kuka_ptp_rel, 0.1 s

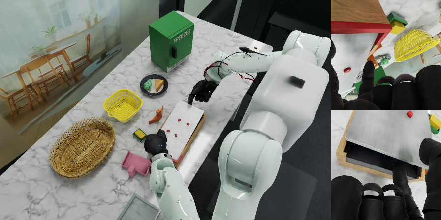R joints -97 -42 68 -118 77 59 -27, 323 -112 105, 35 91 -20, -2 22 97, 36, tips -2 -119 201, -1 -166 192, -10 -130 105, 7 -131 92, 23 -123 99. L joints 109 -38 -66 -111 83 -7 14, 335 131 80, 19 -32 -93, 80 -50 34, 57, tips -43 109 208, -43 183 193, -21 130 100, -12 126 86, 11 123 92. Camera 24 545 1079, 32 -48 -82, -83 -55 0

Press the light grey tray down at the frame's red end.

R: PTP_REL {A1 1.55, A2 0.85, A3 -2.52, A4 -0.01, A5 1.55, A6 -1.57, A7 -1.61}
R: GRIP(34.6)
L: GRIP(58.9)
